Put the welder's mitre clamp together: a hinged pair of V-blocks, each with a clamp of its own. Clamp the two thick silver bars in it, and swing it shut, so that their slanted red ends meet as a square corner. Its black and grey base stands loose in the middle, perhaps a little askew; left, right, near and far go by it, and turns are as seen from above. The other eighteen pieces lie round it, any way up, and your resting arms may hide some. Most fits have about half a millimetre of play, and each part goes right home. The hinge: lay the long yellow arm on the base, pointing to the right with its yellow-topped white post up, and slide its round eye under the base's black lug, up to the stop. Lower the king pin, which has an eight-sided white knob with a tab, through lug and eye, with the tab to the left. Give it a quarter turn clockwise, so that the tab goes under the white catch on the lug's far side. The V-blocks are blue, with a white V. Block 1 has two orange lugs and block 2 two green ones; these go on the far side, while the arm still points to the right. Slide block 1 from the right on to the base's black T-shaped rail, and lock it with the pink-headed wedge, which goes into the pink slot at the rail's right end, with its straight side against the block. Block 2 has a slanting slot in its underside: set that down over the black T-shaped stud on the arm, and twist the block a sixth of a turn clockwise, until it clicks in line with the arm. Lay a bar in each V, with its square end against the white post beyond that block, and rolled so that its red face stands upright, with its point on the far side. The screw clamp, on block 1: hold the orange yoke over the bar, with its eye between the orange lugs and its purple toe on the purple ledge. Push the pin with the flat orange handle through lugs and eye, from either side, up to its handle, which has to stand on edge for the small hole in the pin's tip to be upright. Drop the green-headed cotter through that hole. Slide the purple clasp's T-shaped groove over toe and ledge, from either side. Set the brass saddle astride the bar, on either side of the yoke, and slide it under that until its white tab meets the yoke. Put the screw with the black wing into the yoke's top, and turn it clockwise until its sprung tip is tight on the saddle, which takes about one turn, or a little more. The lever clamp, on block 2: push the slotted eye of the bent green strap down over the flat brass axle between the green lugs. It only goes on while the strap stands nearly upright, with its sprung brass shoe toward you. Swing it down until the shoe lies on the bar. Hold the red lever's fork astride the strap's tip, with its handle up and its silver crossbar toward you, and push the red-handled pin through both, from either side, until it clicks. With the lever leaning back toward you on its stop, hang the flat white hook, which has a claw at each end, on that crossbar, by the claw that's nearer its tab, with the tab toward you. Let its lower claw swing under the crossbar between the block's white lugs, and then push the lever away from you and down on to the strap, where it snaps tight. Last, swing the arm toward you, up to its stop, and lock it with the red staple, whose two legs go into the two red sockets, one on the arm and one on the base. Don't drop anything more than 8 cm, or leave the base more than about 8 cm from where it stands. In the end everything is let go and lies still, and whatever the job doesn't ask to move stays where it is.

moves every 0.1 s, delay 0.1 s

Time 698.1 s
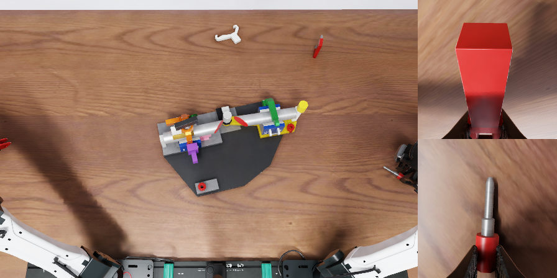C571 R633725301477596516559501581015 L371714321530591531433497574019

L518495526496515511490
L515496522497513510490
L519494524497514511490
L520493525497515512490
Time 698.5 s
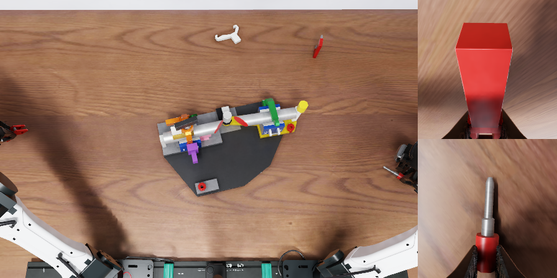C571 R633725301477596516559501581015 L379714330527594523445495583019

L517492523498514512490
L519490525499515513490
L520489525499515514490
L517488522500514513490
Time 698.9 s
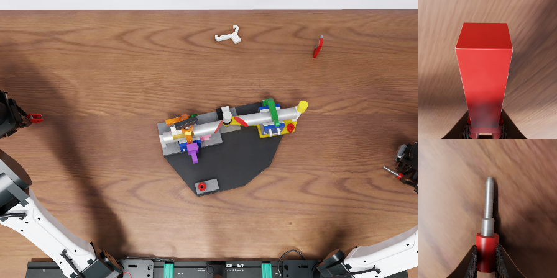C571 R633725301477596516559501581015 L388713339520596517459493591019

L520487523500515514490
L521486523501515514490
L519487521501514514490
L522486522501515514490
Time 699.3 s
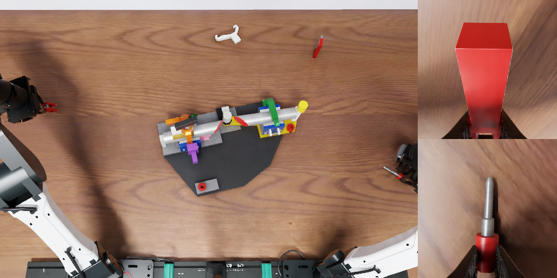C571 R633725301477596516559501581015 L398711347513598514475489596019

L523485522501515514490
L521485521501514514490
L524485520502514514490
L525485519503515515490
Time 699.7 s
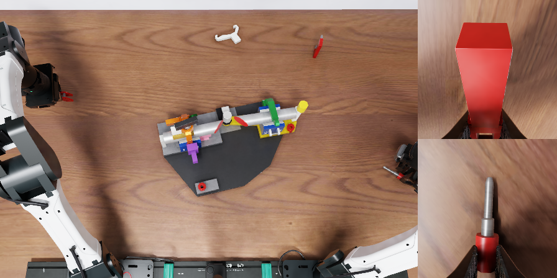C571 R633725301477596516559501581015 L408709354505599514491487599019

L523485518503514514490
L526485516502514514490
L527486516502514514490
L525485516503514514490
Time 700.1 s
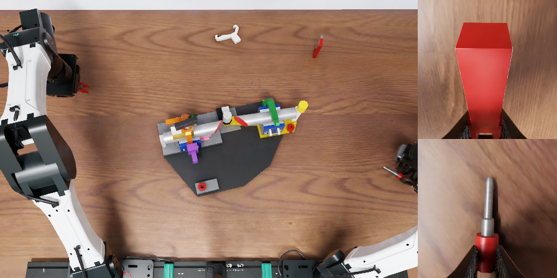C571 R633725301477596516559501581015 L419706360496599516508485598019

L527483517505514515490
L527482516505514515490
L526482513505513514490
L515486508503509511490
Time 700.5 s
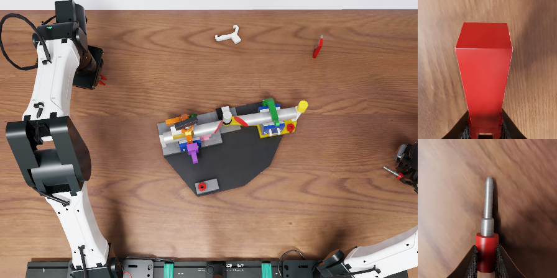C571 R633725301477596516559501581015 L432704366488597521525482595019

L510487506503507510490
L508487506503506510490
L508486506504506510490
L510486506504506508490
